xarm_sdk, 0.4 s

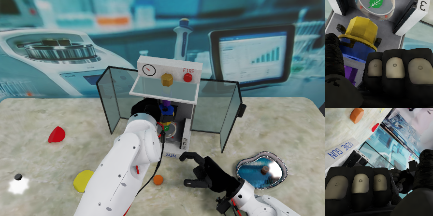R 373 -86 120, -9 100 0, -100 -9 0, 60, tips -52 -90 213, -52 -171 212, -15 -109 143, -2 -110 132, 8 -111 124. L 553 -14 192, 47 -61 -64, 79 61 0, 55, tips -38 93 212, -39 170 211, -10 112 139, 3 112 130, 13 114 120. Camera 74 -14 715, 70 0 -72, -1 -100 0
right.set_servo_cartesian([373.1, -85.8, 120.4, 120.9, 89.7, -144.0])
right.set_gripper_position(540)
right.move_thumb(-52.2, -89.7, 212.9)
right.move_index(-51.8, -170.7, 211.9)
right.move_middle(-15.4, -109.2, 142.9)
right.move_ring(-2.3, -109.7, 132.0)
right.move_little(8.5, -111.4, 123.8)
left.set_servo_cartesian([553.4, -14.3, 191.7, -179.9, 50.0, 127.6])
left.set_gripper_position(498)
left.move_thumb(-38.5, 92.5, 211.9)
left.move_index(-39.3, 169.8, 210.7)
left.move_middle(-9.7, 111.6, 139.3)
left.move_ring(2.6, 112.3, 130.2)
left.move_little(12.9, 113.6, 119.6)

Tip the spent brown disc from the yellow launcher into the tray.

right.set_servo_cartesian([373.0, -85.5, 120.4, 148.7, 89.6, -116.0])
right.set_gripper_position(568)
right.move_thumb(-52.2, -89.8, 212.9)
left.set_servo_cartesian([494.2, -1.4, 191.8, -180.0, 50.0, 125.7])
left.set_gripper_position(360)
left.move_thumb(-39.0, 93.1, 211.8)
left.move_index(-39.7, 170.1, 210.7)
